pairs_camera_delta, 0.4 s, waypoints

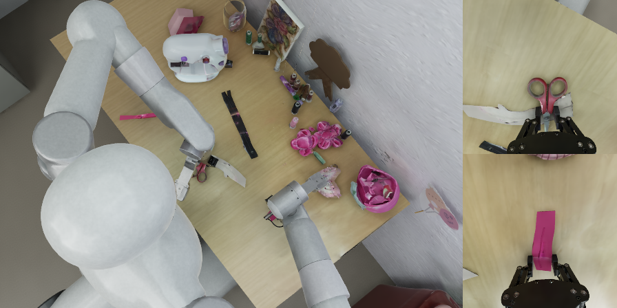R 131 171 1310, -1 23 97, 60 78 -18, 31. L -83 23 1340, 1 23 97, -91 -40 10, 21. Camera 1326, 0 -23 -97

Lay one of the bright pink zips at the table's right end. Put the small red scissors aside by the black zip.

R: position x=-1 y=+3 z=+2 rotation rx=-0.5 ry=+0.0 rz=+0.0 grip=-9 | L: position x=-1 y=-2 z=+0 rotation rx=+0.3 ry=+0.0 rz=-0.3 grip=-13
